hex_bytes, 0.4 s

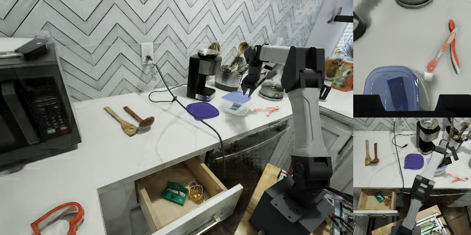R 393 365 836, 32 84 44, 65 14 -75, 26. Camera 474, 3 53 85, 100 -5 0

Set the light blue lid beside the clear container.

7B980586A7CD7D67E7A1F
